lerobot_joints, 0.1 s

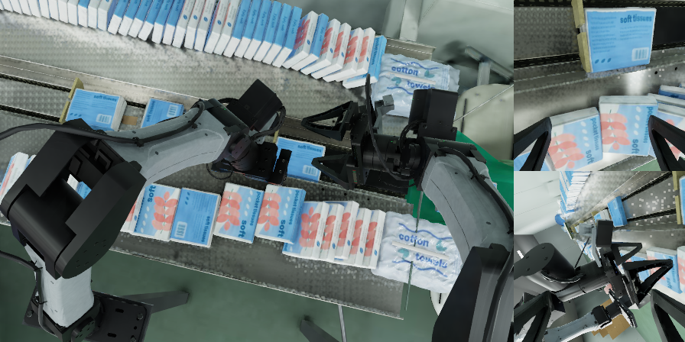R joints 4 109 65 -25 -66 40, 361 -68 260, 7 92 -39, -33 -34 -88, 97. L joints -29 119 71 -32 14 -27, 330 19 129, 3 -30 -95, -7 -95 30, 97. Camera 119 -24 901, 26 6 -96, 23 -97 0
{"right_j1.pos": 4.1, "right_j2.pos": 109.2, "right_j3.pos": 64.8, "right_j4.pos": -25.3, "right_j5.pos": -65.7, "right_j6.pos": 39.9, "right_grip.pos": 99, "left_j1.pos": -29.1, "left_j2.pos": 119.0, "left_j3.pos": 71.3, "left_j4.pos": -31.9, "left_j5.pos": 14.4, "left_j6.pos": -26.6, "left_grip.pos": 99}

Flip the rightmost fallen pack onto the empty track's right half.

{"right_j1.pos": 4.1, "right_j2.pos": 109.2, "right_j3.pos": 64.8, "right_j4.pos": -25.3, "right_j5.pos": -65.7, "right_j6.pos": 39.9, "right_grip.pos": 100, "left_j1.pos": -32.4, "left_j2.pos": 120.8, "left_j3.pos": 73.2, "left_j4.pos": -29.6, "left_j5.pos": 16.6, "left_j6.pos": -33.2, "left_grip.pos": 100}
